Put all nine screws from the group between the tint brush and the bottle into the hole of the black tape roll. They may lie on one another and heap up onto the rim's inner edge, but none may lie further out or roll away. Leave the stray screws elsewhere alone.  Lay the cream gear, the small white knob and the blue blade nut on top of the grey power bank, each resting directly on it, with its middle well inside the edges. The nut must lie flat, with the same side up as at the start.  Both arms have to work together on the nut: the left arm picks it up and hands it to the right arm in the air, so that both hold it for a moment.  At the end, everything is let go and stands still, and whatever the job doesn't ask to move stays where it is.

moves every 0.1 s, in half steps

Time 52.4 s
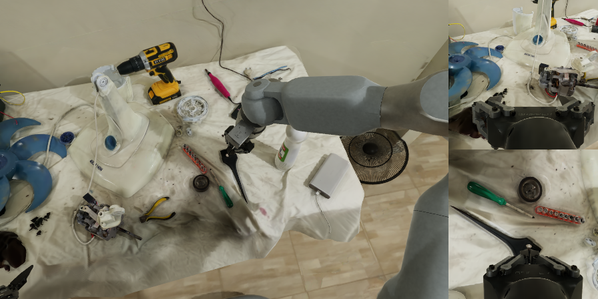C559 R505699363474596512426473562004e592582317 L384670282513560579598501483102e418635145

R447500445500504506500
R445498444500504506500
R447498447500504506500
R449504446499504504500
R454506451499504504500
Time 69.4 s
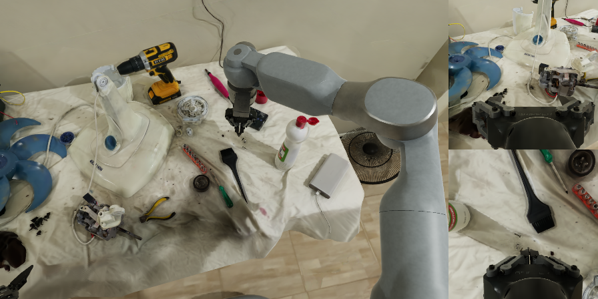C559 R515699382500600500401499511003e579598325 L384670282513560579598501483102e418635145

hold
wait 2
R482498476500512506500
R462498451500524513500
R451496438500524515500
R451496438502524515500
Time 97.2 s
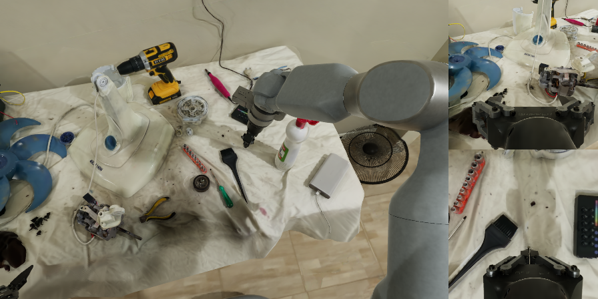C559 R520706376485599508549500587002e571573316 L384670282513560579598501483102e418635145

R499430502
R497452503
R498482501
R499500496
hold
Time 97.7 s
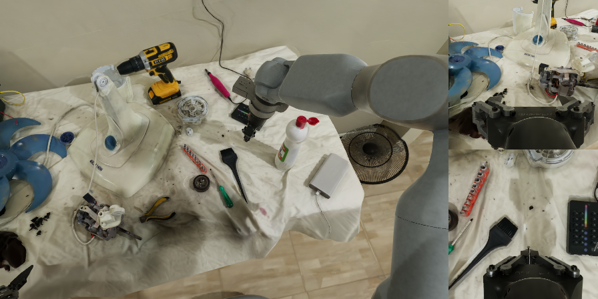C559 R520699377485599508549500587002e572569313 L384670282513560579598501483102e418635145

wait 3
R477498479503498503500
R456498458505496506500
R463500462
R465500463501496504500
R454500457503496505500
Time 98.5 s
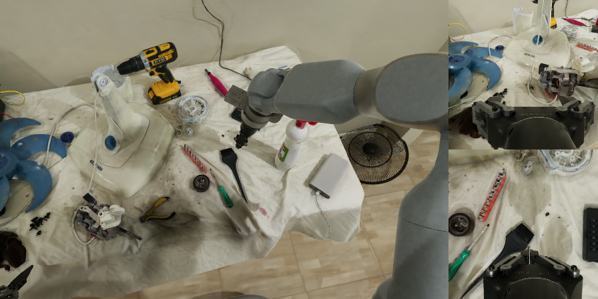C559 R512698369481598511547500588002e572566311 L384670282513560579598501483102e418635145

R443500446502496507500
R463500462
R465500463501496502500
R454498457505496506500
R443500444504494507500
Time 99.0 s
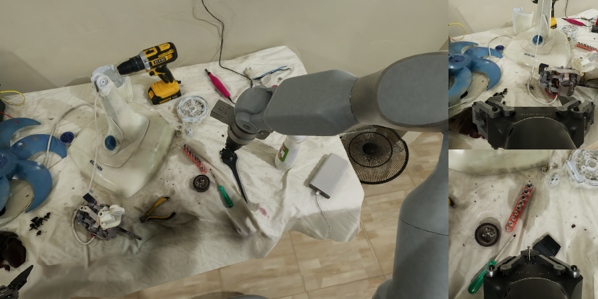C559 R500698358476596513545500589002e570564309 L384670282513560579598501483102e418635145

R466502461501496504500
R463502462501496504500e507508506
R455500460503496505500e510510507
R451502448500496506500
R466500465
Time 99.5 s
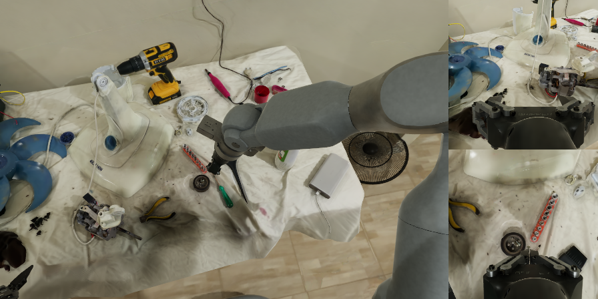C559 R490698349471595513542500591002e571565310 L384670282513560579598501483102e418635145

R476510474501496502500
R478516481e508522517
R481520478501498502500e511528520
R483514480
R491514489
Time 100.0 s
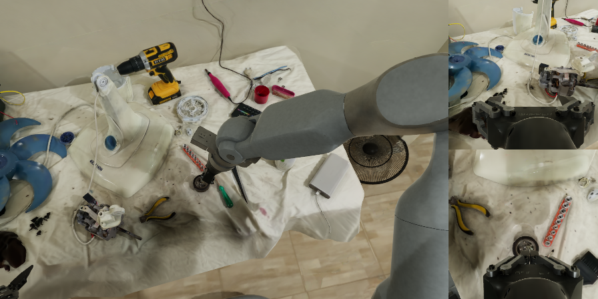C559 R486701344469594514541500591002e571568313 L384670282513560579598501483102e418635145

R495514494
R497514497e511522514
R498514499e513524514
R496512499
R498510501
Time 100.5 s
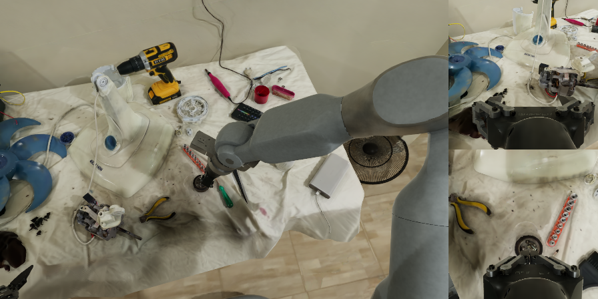C559 R485705343469594514541500591002e572572315 L384670282513560579598501483102e418635145

R497508503
R498506501500500500510
R499502504502498501510e505508506
R499502504502498501507e505508504
hold
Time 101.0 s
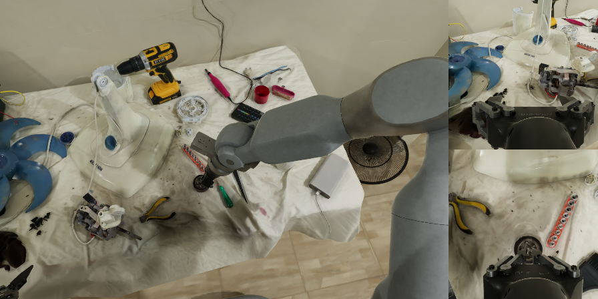C559 R485706343468594514540500592011e573573315 L384670282513560579598501483102e418635145

hold
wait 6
R499470504502514501500
R499442510503526503500
R488448534505528506500
R486472556505530506500
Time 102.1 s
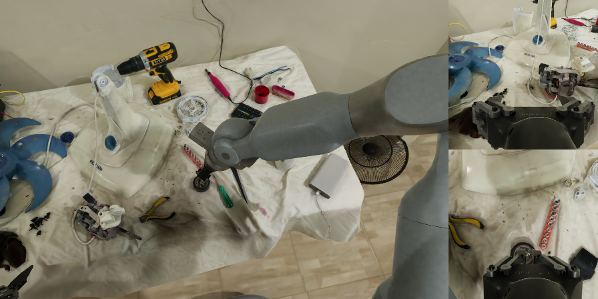C559 R484698348470593522556499583012e573570313 L384670282513560579598501483102e418635145

R487486550505524504500e503516511
R485492552505520504523e503528518
R483498560503524505523
R482498568503526505515
R480500567505526506500e493542523
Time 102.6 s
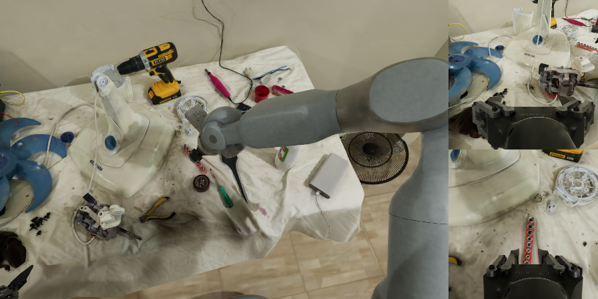C559 R480696364473591532573498568034e571575317 L384670282513560579598501483102e418635145

R481500572505526506500e500554527
R481500565502526507500
R484500562503522505500
R485502552503518503500e498552522
R487502544503514503500e508560523
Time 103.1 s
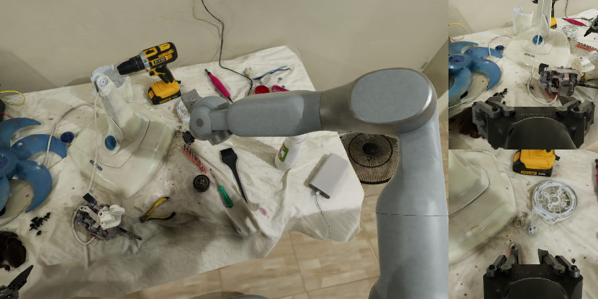C559 R477697379478589540585498553034e570586322 L384670282513560579598501483102e418635145

R487504532499512504500
R492500529499510502500
R493498517e507536510
R497504512502506501500e515544513
R495510509501510504500
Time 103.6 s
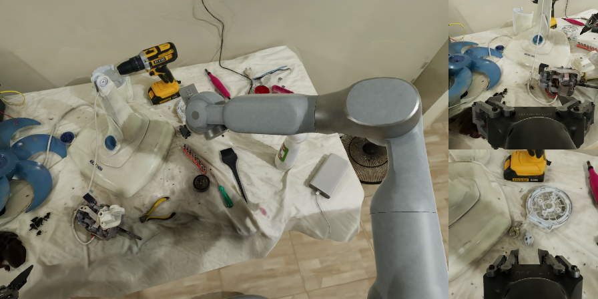C559 R476697385480588542589498546034e570596325 L384670282513560579598501483102e418635145

R493508510501508504500
R495506509499506502500
R495506509500506500500e504538507
R495506509502508501500e508544509
R494510505499508504500
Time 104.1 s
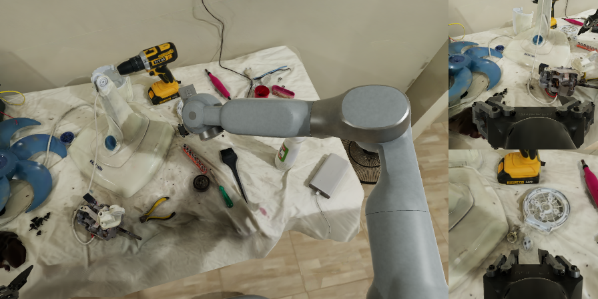C559 R475699387481588544592499540034e570602326 L384670282513560579598501483102e418635145

R496504505
R499500504
Re504512501
Re504512501
hold
